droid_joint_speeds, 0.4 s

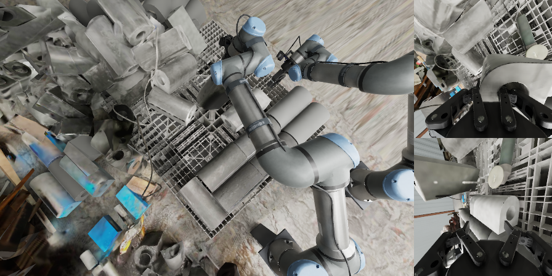R joints -99 -145 -85 -56 146 -20, 659 -272 186, -2 84 -55, 1 -55 -84, 87. L joints -106 -148 -41 -79 114 11, 815 -14 339, 14 38 -91, -43 -81 -40, 39. Camera 458 331 1204, 17 -14 -97, -61 -79 1

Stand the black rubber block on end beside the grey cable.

[0.00, 0.00, 0.00, 0.00, 0.00, 0.00, 0.00, -0.01, -0.15, 0.18, -0.04, -0.04, 0.03, 0.92]
